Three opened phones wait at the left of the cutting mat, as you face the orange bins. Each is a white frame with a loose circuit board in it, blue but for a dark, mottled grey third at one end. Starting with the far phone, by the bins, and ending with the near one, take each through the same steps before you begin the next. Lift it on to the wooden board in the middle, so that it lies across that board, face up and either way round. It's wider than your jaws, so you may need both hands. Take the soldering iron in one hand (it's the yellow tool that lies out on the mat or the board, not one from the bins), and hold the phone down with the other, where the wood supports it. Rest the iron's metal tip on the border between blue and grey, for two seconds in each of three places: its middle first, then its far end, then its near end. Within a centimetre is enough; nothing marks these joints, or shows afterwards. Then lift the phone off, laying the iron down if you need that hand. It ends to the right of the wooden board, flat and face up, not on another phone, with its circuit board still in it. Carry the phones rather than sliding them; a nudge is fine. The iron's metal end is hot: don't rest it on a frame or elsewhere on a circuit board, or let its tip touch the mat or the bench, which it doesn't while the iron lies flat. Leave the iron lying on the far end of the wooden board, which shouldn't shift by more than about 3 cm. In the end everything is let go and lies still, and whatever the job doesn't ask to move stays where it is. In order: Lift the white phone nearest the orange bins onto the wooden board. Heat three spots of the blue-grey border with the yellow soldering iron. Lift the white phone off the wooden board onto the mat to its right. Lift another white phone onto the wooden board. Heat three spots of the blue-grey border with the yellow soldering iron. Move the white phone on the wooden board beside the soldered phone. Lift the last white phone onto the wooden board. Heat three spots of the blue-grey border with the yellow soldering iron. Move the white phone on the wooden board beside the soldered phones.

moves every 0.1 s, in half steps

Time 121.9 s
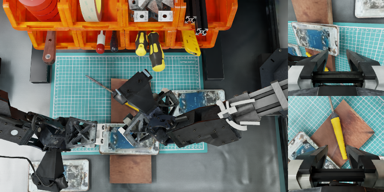C580 R502659268464589529574509567038 L475659253542590494410543504038

R524486453466530501500 L501506498
R524486453468528502500 L501506498
R524488453468528502500 L501504498
R527492456470528502500 L500506500501498502500
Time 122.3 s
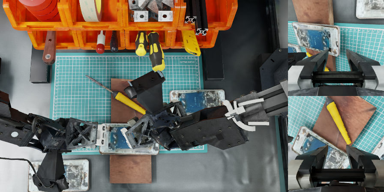C580 R506658262468593519585520548038 L476659252543590494410543504038

R529496456470526504500 L503504497
R530498459469524506500 L503504497504498501500
R530502459471524508500 L505506497
R527504464473522509500 L503504497
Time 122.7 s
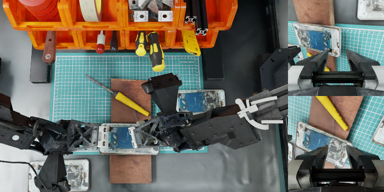C580 R510658256467594508591530528038 L476659252543590495410543504038

R520504472481514507500 L502504499
R517504476484510506500 L502504501
R517502478486510506500 L502506499
R517504478486510506500 L502506499
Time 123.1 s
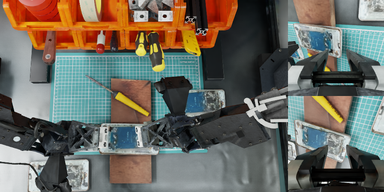C580 R513659253464593502592535516038 L477659251543590496410543504038

R517504478488508507500 L501504498501498502500
R516504480488508507500 L502504499
R516504480488506507500 L501506498
R513504483490504506500 L500504500
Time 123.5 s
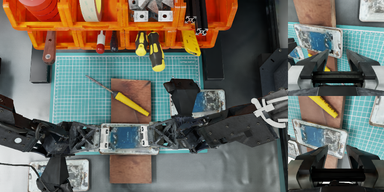C580 R515660251460592498591540507038 L477659251543590496410543504038

R508502486495502505500
R507502490 L500504500
R507502491 L498504499
R507500491
